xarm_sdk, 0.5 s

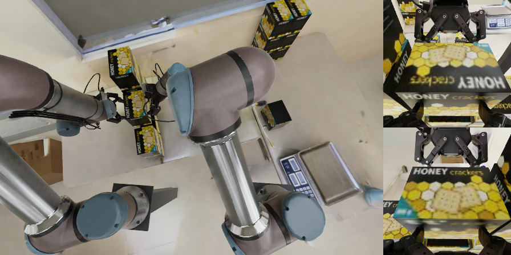R 469 264 309, -13 62 -77, 98 21 0, 88. L 447 369 313, 13 -62 -77, -98 -20 0, 88. Camera 83 1 1175, 29 4 -96, -1 -100 -4
right.set_servo_cartesian([469.0, 264.4, 309.5, -179.8, -39.4, 101.8])
right.set_gripper_position(850)
left.set_servo_cartesian([447.0, 368.8, 312.5, -179.8, -39.6, -78.7])
left.set_gripper_position(850)

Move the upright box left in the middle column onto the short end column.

right.set_servo_cartesian([455.5, 269.0, 346.9, -180.2, -39.9, 102.4])
left.set_servo_cartesian([434.4, 361.3, 345.9, -180.0, -40.0, -78.8])
